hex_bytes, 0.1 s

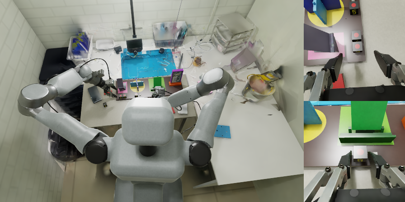R 50 1113 708, -8 72 69, 99 0 11, 34. L -246 1067 678, 48 88 6, 11 0 -99, 60. Camera 1140, 1 87 50, 100 -1 0

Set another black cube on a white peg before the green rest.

8067FA77E800800800A677898407CA8257BA7AA65E
